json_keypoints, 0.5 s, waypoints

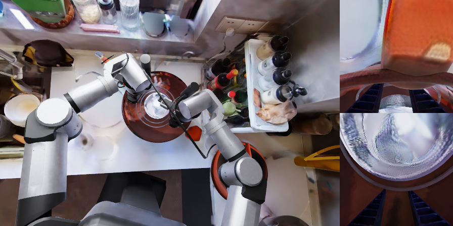R 411 -32 52, -14 14 -98, 95 -26 -17, 45. L 461 160 52, -2 -8 -100, 97 -24 0, 46. Camera 272 107 910, 19 -13 -97, 32 -93 18
{"right": {"points": [427.1, -48.6, 169.2, 380.0, -23.1, 57.0, 441.6, -40.1, 46.0]}, "left": {"points": [463.9, 168.8, 172.1, 493.4, 151.8, 52.4, 429.3, 167.5, 52.5]}}

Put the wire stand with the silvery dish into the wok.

{"right": {"points": [429.9, -38.8, 171.8, 384.2, -9.7, 60.0, 445.8, -26.2, 49.2]}, "left": {"points": [458.1, 155.2, 171.9, 485.6, 133.7, 52.6, 422.6, 150.5, 52.9]}}
